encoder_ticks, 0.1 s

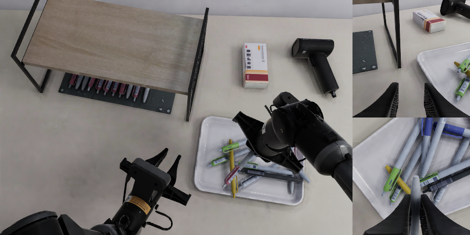R joints 22 102 -66 3 53 61, 318 -164 117, 12 10 -99, -62 -77 -15, 10. L joints -60 117 -30 -34 -62 2, 294 24 90, 84 -42 -34, -45 -89 0, 26. Camera 81 0 877, 37 2 -93, 5 -100 0
2303,3206,1293,2079,2653,2737,10,1367,3380,1712,1660,1343,2073,26

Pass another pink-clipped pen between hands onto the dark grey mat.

2329,3159,1337,2119,2627,2768,0,1224,3312,1721,1584,1388,2125,27
